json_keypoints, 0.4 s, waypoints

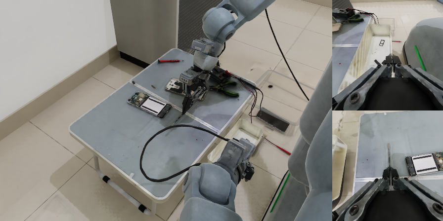R 409 -34 41, 2 53 -84, 100 -4 0, 4. L 165 7 31, -3 -80 -60, -100 4 1, 2. Camera 93 498 703, 41 -55 -73, -81 -59 0
{"right": {"points": [406.8, -98.5, 142.4, 397.2, -33.9, 41.0, 421.0, -34.8, 41.0]}, "left": {"points": [169.4, 102.9, 102.7, 154.2, 7.5, 30.6, 176.5, 6.7, 30.4]}}

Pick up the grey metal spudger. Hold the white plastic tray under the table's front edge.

{"right": {"points": [436.5, -98.5, 127.8, 429.5, -34.0, 26.3, 449.5, -34.8, 26.4]}, "left": {"points": [215.7, 103.1, 128.9, 201.1, 7.6, 57.1, 221.6, 6.7, 57.0]}}
